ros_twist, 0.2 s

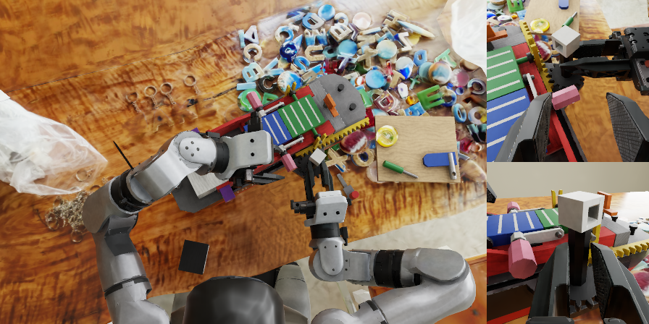R 289 -121 110, 99 13 -1, 13 -99 0, 15. L 276 -56 153, 6 -84 -54, -100 -7 0, 40. Camera 117 -2 846, 23 1 -97, 4 -100 0

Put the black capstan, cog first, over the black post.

right_twist: {linear: {x: 0.000, y: 0.000, z: -0.011}, angular: {x: 0.00, y: 0.00, z: 0.00}}
right_gripper: {position: 0.000}
left_twist: {linear: {x: 0.000, y: 0.000, z: 0.000}, angular: {x: 0.00, y: 0.00, z: 0.00}}
left_gripper: {position: 0.040}
